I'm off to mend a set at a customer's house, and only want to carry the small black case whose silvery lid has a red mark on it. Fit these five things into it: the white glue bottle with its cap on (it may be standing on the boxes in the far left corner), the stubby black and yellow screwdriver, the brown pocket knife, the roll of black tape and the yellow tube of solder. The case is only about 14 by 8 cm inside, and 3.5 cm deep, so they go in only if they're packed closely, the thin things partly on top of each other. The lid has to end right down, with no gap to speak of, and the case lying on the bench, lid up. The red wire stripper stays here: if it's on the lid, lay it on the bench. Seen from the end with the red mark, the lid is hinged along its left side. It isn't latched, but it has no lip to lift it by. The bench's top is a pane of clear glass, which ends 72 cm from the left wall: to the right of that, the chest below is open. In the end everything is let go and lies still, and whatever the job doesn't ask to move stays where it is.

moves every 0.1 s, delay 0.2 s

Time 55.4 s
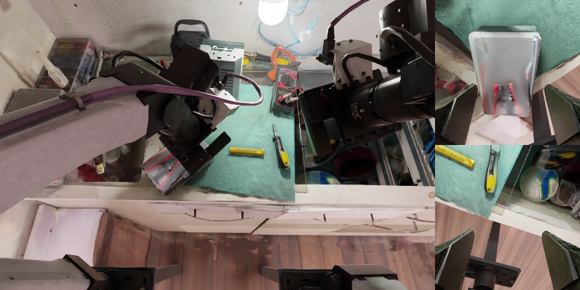C565 R550603304487591539595500532087 L481625308514596524564510424087

hold
L497500500
L497500500
L497500500
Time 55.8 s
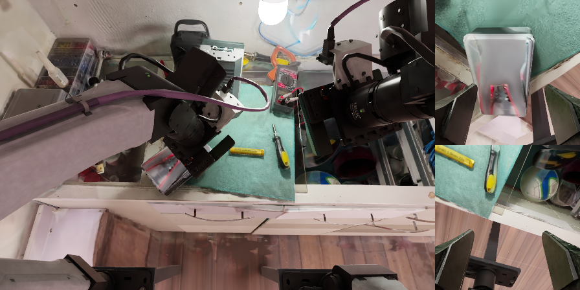C565 R550603304487591539595500532087 L482625308513596524563511423087

L498500500
hold
hold
hold
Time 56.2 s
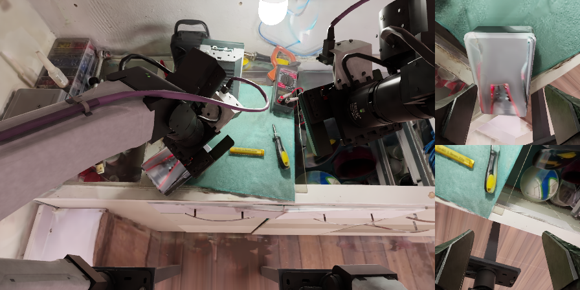C565 R550603304487591539595500532087 L481626308512596525564511424087

L500498501
L500498502
L501498502
L501498502
L501498502
L501498502
L501498501
L500498501
